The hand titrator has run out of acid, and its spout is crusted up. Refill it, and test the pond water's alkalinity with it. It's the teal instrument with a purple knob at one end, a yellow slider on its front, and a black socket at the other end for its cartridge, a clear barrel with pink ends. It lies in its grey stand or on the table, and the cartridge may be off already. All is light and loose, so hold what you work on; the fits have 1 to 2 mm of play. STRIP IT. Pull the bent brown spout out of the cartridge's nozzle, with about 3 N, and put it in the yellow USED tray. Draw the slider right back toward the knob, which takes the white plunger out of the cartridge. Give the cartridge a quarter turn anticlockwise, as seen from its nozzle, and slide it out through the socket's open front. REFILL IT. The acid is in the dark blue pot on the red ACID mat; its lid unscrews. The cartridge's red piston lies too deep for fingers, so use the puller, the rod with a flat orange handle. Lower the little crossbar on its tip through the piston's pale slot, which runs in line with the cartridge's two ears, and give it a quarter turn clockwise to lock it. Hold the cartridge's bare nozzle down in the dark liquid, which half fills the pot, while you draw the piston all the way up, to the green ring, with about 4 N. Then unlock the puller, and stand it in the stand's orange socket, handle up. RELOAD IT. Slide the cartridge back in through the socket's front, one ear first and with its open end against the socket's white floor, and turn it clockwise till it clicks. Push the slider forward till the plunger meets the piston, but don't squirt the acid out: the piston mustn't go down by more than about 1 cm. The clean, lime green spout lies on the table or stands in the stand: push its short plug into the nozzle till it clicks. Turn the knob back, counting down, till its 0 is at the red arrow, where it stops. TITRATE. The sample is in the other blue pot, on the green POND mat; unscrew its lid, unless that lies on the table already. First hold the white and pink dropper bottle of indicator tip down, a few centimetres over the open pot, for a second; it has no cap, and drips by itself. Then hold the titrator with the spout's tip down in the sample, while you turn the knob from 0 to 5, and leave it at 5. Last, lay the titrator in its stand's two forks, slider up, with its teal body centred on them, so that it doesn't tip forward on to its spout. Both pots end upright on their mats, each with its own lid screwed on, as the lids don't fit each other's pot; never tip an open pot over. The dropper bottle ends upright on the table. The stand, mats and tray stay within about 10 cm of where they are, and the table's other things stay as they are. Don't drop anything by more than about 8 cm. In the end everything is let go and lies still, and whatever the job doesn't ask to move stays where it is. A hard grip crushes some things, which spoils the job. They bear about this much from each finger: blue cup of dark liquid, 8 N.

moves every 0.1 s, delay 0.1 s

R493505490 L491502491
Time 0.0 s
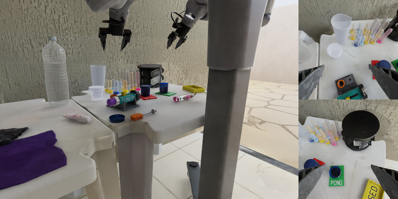C516 R535501534456581539566500575082e639460501 L459504471471583548586501551083e475462361

R486510481 L483504483
R474516464499493501500 L477514468500503501500
R468520456499488501500 L478524460500506500500e498450454
R466523451499481500500e482508503 L486537455500517500479e498435455
R466523451499475500500e484501506 L492541457501525501479
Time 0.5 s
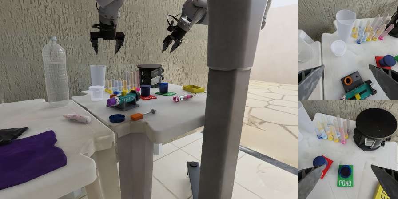C516 R523509517450581531553501585082e634464501 L452511460477580555591499540073e475451350

R481512475500485500500 L499533467499520500489e503466481
R481512476499486500460 L506539467499524500500e502480489
R473517465500480501460 L512545472503529500500
R468522455499477500460e473498509 L517553472502530499500
R468522455499478500460e468494512 L522551478503531498500
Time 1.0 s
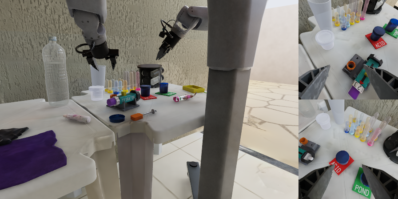C516 R508519497442581508516502599030e623465503 L458533446511577563599499484062e476445345

R466519460501478501469 L527548490504534498500
R466519458501477501485 L527546498505535498500
R466520456500476501500 L520532508505528498500
R465521456500476501500 L512521511504521499500
R465522458500475501500e447488502 L504508509503511500500
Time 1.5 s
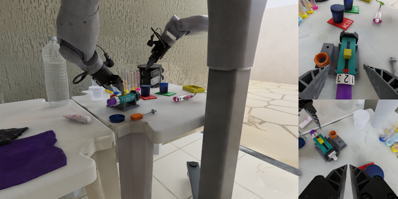C516 R494529478441580486478502598004e605464505 L469549445543572554579499439062e477459353

R465521457500473501500e442486498 L500502505
R466521462502469501500
R466522461502465501500
R474517473502469501500
R482511483501475501500
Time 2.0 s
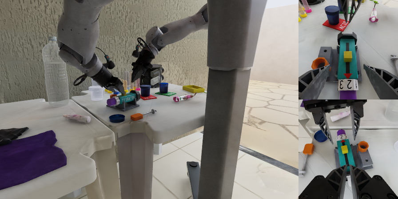C516 R479540458457579456430501571004e580459502 L469550446544571554578500437062e476462356

R490505494501488500500
R495502498501497500500
hold
hold
hold
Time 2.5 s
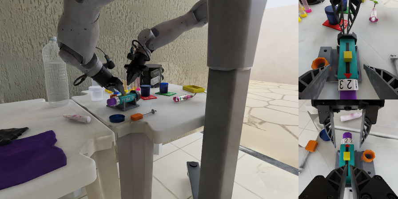C516 R477542456461579452422501563004e571458497 L469550446544572554578500437062e477463357

hold
L505506504500500500489
L509511508499500500489
L513516513499500499494
L514518516
L512517514
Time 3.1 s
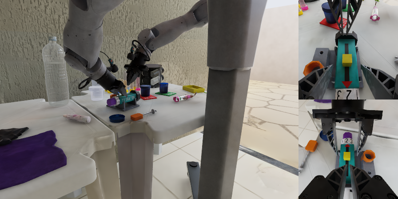C516 R477542456462579452422501563004e571458497 L473556450545572553577499437052e477466360

L510514512
L504507507
L501502503
L498500500500500501460
L499500500500500500460
